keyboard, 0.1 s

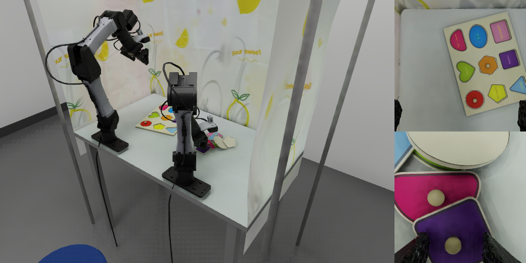R 24 763 1059, 39 91 14, 35 0 -94, 45. L -278 461 1345, 31 87 39, 78 0 -63, 94. Camera 787, 0 54 84, 100 0 0

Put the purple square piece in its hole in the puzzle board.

R> x1
